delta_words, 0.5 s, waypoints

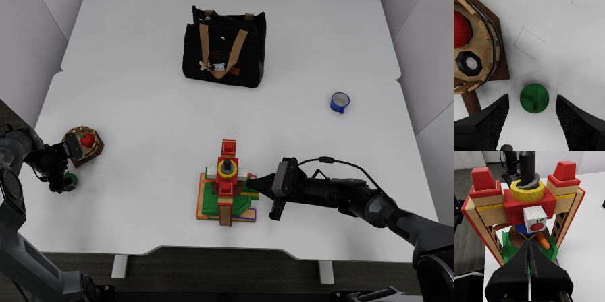R 61 682 252, -87 41 26, 29 2 96, 0. L -446 814 321, -1 100 1, 49 1 -87, 64. Camera 848, 0 90 45, 100 0 0

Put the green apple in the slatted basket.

R left 7 down 2 away 27 tipaway 1 cw 1 tipright 1 L right 3 down 9 near 3 tipnear 1 close 9
